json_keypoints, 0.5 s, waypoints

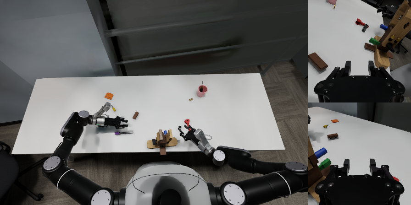R 356 -143 129, 75 60 -29, 62 -78 -1, 36. L 419 216 114, -3 -92 -38, -91 -13 39, 31. Camera 59 29 1159, 43 0 -90, -5 -100 -2
{"right": {"points": [266.8, -215.4, 163.7, 338.8, -121.6, 129.1, 373.9, -165.4, 128.7]}, "left": {"points": [422.0, 326.6, 159.7, 395.3, 212.4, 123.9, 441.8, 219.2, 103.9]}}

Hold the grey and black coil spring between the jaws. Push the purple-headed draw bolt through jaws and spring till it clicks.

{"right": {"points": [265.4, -190.3, 80.9, 358.5, -120.5, 40.6, 380.2, -171.6, 40.4]}, "left": {"points": [386.1, 420.7, 113.3, 358.1, 318.2, 51.7, 410.5, 318.1, 50.4]}}
